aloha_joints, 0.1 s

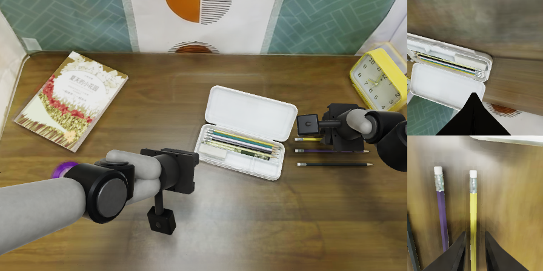R joints -21 42 -38 -108 -37 34 -69, 484 -165 21, 17 11 -98, 99 1 17, 19. L joints 34 138 30 -144 -47 -1 -8, 389 155 102, 44 -39 -81, 25 92 -31, 0. Camera 201 138 664, 40 -2 -92, 0 -100 3
[0.588, 2.400, 0.532, -2.512, -0.822, -0.022, -0.133, 0.00, -0.363, 0.741, -0.665, -1.879, -0.652, 0.602, -1.200, 0.21]

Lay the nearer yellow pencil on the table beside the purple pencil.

[0.588, 2.400, 0.532, -2.512, -0.822, -0.022, -0.133, 0.00, -0.393, 0.828, -0.659, -2.005, -0.611, 0.669, -1.260, 0.27]
